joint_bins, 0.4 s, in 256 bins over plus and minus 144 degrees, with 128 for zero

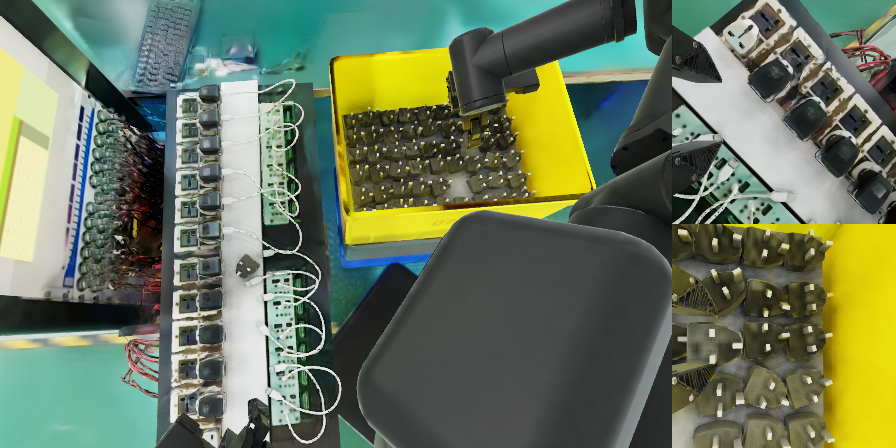R joints -94 -82 132 -111 135 -69 -22, 189 -536 0, -24 -24 -94, -73 69 1, 43. L joints -71 111 -114 -159 107 21 57, 177 286 115, 32 2 -95, 4 -100 0, 56. Camera 164 40 817, 17 -20 -97, -76 -65 0

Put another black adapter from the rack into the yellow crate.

130 130 128 131 125 130 131 82 128 128 128 128 128 128 128 133
